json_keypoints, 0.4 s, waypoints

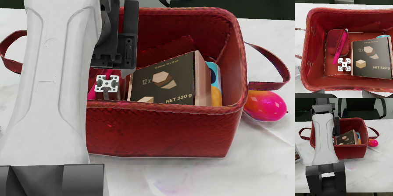R 330 -84 227, 52 -17 -84, -31 -95 0, 74. Camera -135 -39 711, 62 -17 -76, -26 -97 0
{"arm": {"points": [267.9, -64.0, 327.1, 344.7, -39.3, 226.6, 315.8, -128.8, 226.5]}}

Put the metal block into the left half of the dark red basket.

{"arm": {"points": [270.5, -65.6, 327.6, 349.8, -41.8, 228.8, 320.3, -131.1, 228.4]}}
